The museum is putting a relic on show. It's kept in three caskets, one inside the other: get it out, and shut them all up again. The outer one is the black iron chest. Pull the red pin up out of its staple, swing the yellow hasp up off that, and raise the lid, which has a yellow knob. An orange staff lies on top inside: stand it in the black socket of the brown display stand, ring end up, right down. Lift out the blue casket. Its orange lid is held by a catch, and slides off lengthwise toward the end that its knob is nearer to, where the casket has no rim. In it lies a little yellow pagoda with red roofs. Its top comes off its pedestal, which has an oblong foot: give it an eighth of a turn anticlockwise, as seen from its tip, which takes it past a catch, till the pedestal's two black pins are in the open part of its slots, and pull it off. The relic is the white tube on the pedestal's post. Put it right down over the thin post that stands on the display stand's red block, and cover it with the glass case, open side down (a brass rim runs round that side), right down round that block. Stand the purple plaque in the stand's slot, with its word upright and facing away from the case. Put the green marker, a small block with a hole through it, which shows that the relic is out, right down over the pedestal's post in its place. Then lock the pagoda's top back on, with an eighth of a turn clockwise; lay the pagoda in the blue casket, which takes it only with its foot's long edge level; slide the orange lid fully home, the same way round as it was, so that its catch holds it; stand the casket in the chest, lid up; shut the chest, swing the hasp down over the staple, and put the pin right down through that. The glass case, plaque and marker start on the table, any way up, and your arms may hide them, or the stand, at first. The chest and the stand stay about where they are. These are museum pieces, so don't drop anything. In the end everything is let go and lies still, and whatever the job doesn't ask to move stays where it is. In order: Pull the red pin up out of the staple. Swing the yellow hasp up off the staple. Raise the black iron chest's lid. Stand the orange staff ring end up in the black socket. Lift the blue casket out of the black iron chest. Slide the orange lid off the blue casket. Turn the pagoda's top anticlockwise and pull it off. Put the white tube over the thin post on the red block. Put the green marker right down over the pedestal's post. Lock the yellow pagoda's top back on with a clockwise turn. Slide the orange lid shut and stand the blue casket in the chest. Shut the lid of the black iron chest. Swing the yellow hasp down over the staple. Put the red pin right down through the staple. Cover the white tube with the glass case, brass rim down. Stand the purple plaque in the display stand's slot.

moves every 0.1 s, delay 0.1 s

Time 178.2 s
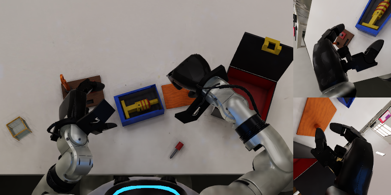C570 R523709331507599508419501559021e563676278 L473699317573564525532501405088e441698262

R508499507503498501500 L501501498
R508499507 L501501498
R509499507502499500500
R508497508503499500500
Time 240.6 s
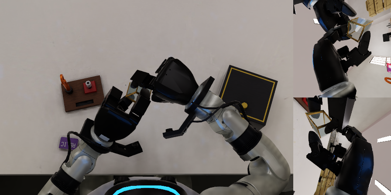C570 R496681320444579527426438526047e561680275 L492685319540531586436577502039e440699255

R494508503
R496506502
R498504500500499500460
R499502499500499500460
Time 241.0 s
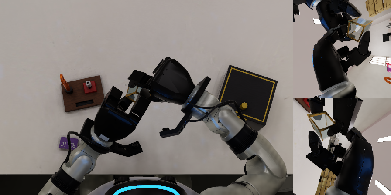C570 R494683321444579527426438527044e560681276 L492685319540531586436577502039e440699255

R499502499500499500463
R499501499500499500466
R499501499500499500466
R499501499499499500466
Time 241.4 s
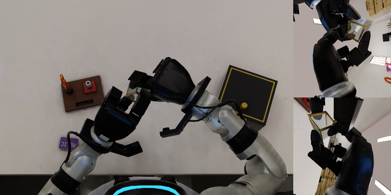C570 R494683321444578527426438526039e560681276 L492685319540531586436577502039e440699255

hold
hold
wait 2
L500500500500500500519
L500500500500500500519
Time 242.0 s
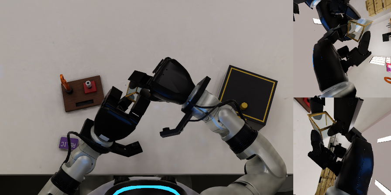C570 R494683321444578527426438526039e560681276 L492685319540531586436577501039e440699255

L500500500500500500515
L500500500500500500510
R500498501 L500500501500500500507
L500500501500500500506
